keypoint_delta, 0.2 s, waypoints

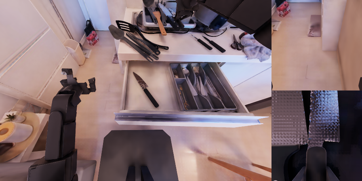R 239 215 595, -5 86 51, 100 0 8, 22. L -279 386 293, -3 37 93, 100 1 2, 99. Base. Camera 282, 1 86 50, 100 -1 0

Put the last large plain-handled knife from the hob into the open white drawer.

R506463479521498505477498501 L500500501501500499501500499 B500500499
